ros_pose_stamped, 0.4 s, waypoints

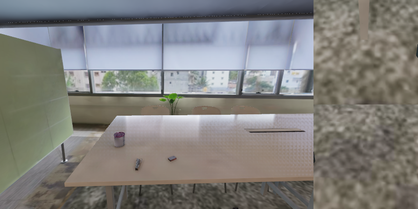R 705 -416 -214, 75 -3 -66, -1 -100 3, 78. L 640 392 -268, 72 0 -70, 0 -100 1, 78. Base. Head 0 13. Camera 94 1 585, 97 -1 -23, -1 -100 0
right_pose: {position: {x: 0.7050, y: -0.4157, z: -0.2143}, orientation: {x: 0.912, y: 0.001, z: 0.410, w: 0.014}}
right_gripper: {position: 0.0782}
left_pose: {position: {x: 0.6399, y: 0.3918, z: -0.2680}, orientation: {x: 0.921, y: 0.004, z: 0.390, w: 0.004}}
left_gripper: {position: 0.0782}
base: {forward: 0.0000, left: 0.0000, turn_left: 0.000}
head: {pan: 0.000, tilt: 0.234}

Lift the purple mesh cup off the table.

right_pose: {position: {x: 0.7052, y: -0.4154, z: -0.2060}, orientation: {x: 0.911, y: 0.002, z: 0.411, w: 0.014}}
left_pose: {position: {x: 0.6399, y: 0.3919, z: -0.2614}, orientation: {x: 0.921, y: 0.005, z: 0.390, w: 0.005}}
